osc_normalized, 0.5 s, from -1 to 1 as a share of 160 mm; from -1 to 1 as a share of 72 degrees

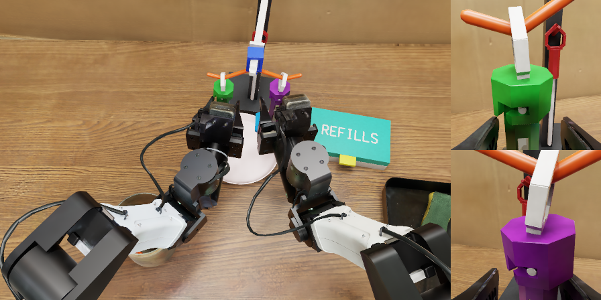R 437 -101 213, 98 21 -1, 21 -98 -1, 45. L 429 -7 209, 98 -19 4, -19 -98 -1, 45. Camera -2 -2 867, 46 -1 -89, 1 -100 1

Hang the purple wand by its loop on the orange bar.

[-0.270, -0.060, 0.002, 0.005, 0.001, -0.001, -0.40, -0.275, 0.051, -0.004, 0.000, -0.002, 0.001, -0.42]
